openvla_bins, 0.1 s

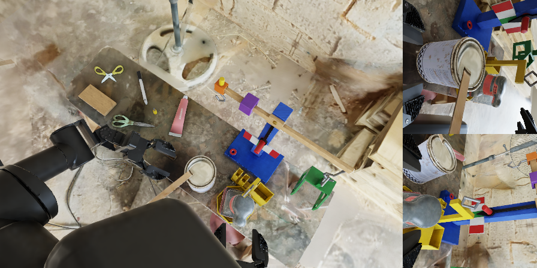R 111 262 772, 10 -73 67, 97 23 10, 82. L -104 107 910, 81 41 42, -27 90 -35, 58. Camera 995, 0 -36 -93

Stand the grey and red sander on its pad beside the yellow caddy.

129 132 130 129 128 129 254 128 128 128 128 128 128 180
